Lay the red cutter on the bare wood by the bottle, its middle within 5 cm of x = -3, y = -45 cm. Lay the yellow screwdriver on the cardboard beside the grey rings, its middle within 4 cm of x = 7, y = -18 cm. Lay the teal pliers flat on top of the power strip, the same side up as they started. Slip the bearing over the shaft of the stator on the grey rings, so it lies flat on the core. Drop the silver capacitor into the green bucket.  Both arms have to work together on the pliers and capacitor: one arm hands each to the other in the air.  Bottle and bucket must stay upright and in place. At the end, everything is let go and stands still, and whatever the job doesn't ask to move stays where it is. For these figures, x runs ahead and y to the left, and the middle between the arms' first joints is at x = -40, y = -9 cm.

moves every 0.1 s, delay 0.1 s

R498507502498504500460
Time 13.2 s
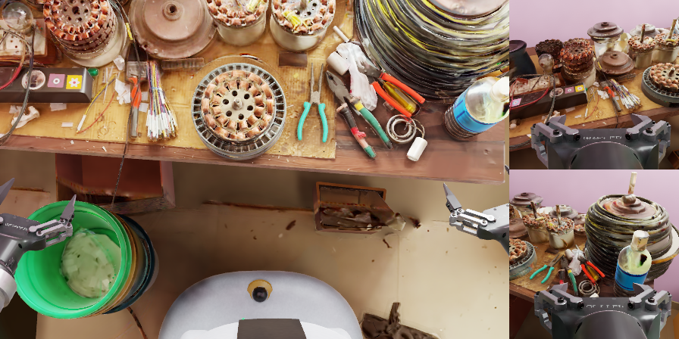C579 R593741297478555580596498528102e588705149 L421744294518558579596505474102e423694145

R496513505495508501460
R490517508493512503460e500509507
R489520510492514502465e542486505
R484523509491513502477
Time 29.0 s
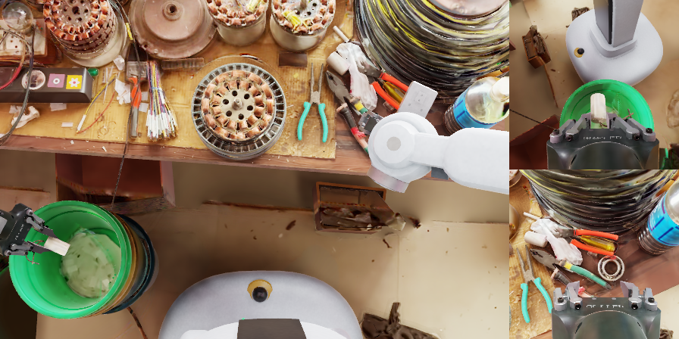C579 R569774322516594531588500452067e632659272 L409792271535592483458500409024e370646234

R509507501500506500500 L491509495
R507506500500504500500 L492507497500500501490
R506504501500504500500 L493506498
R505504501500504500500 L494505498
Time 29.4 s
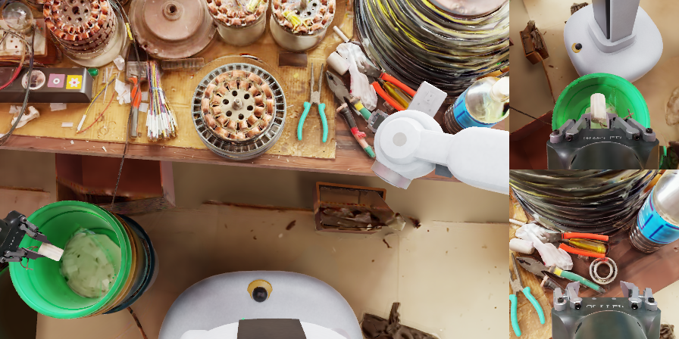C579 R573776322518594529585500447067e634662270 L406795269535592484458500409024e370647234

R504503501500503500500e501506498 L495505499
R504503501500503500500e501506497 L496504499501500501490
R504503500500503500500 L496504499
R504503501500503500500 L497504498
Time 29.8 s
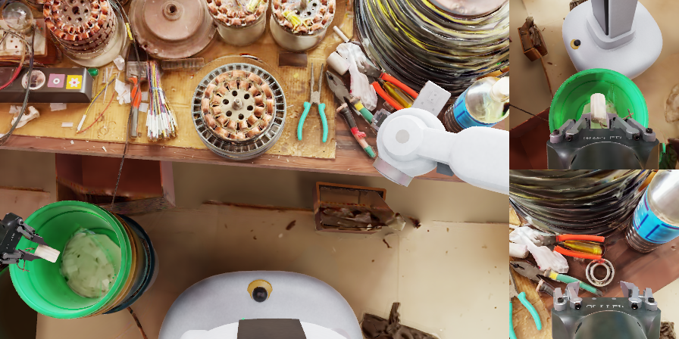C579 R575777322519594528583500444067e634664269 L404797268534593485459500409024e370648235

R503502500 L497503498
L498501500
hold
hold
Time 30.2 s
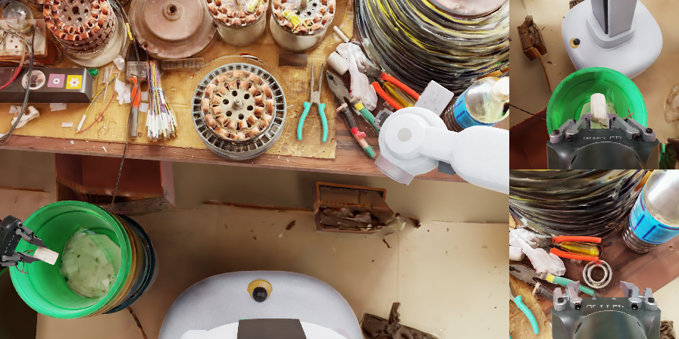C579 R576778322520594528582499443067e634664269 L404798267534593484459500409024e370648235

hold
hold
hold
hold
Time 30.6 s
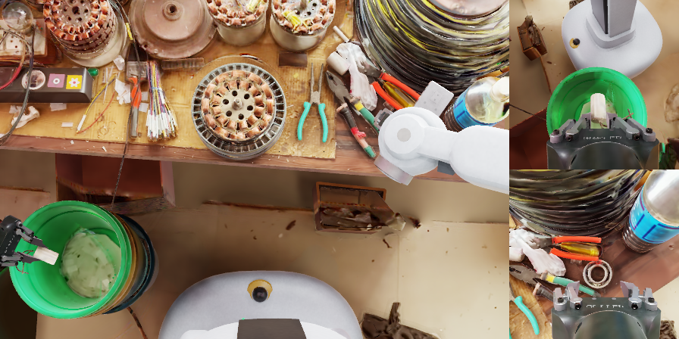C579 R576778323520594528582500443067e634664270 L404798267534593484458500409024e370648236

hold
R501509503 L500511500
R503518505 L500522500
R506520504 L499525498
R505517503 L498522498
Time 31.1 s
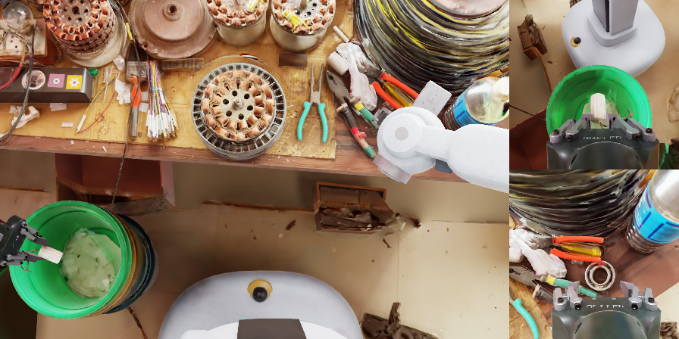C579 R576782324519594528582500443067e633665270 L404803268534593485458501409024e372649242

R504513503e499513499 L498518499
R503511502e500512497 L498515499
R503508501 L498511500
R503506502 L498509500
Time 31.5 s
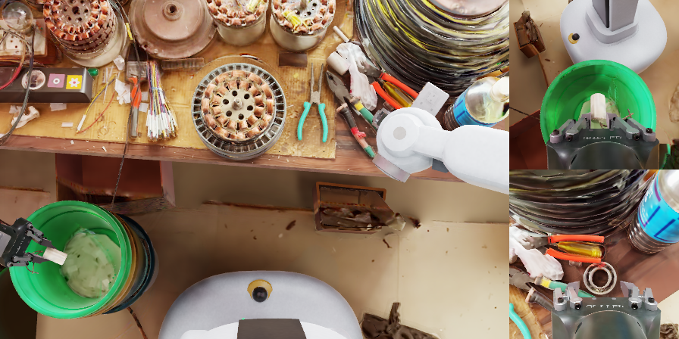C579 R577787325520594528582500443067e633669270 L404810268534593484458500409024e375653251

R502506503 L499507500
R502506502 L499506499
R502506502 L500506500e507502513
R502506501 L500507500e508502515
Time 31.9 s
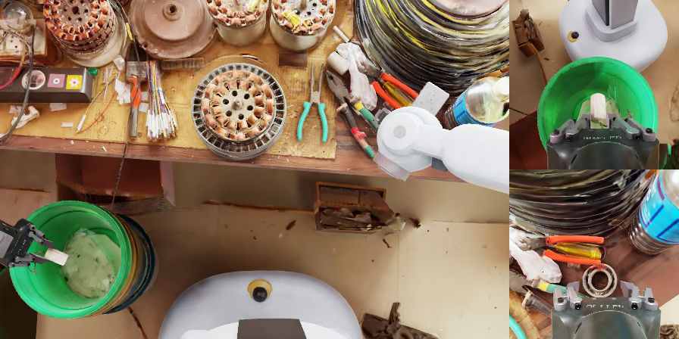C579 R577789326520594528582500442067e632670271 L404814268534593485458500409024e376655254

R502506501 L498507498
R502504500 L497505497
R501502500 L499502499
hold
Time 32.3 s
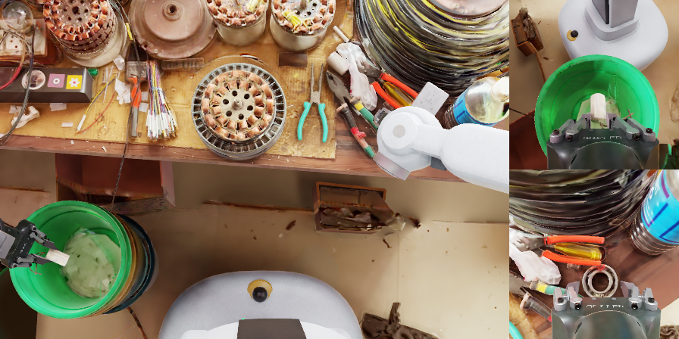C579 R578790326520594528582500442067e632671271 L404815267534593484458500409024e378656258

hold
hold
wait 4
R500500500500500500460 L500500500500500500536
R500500500500500500460 L500500500500500500537
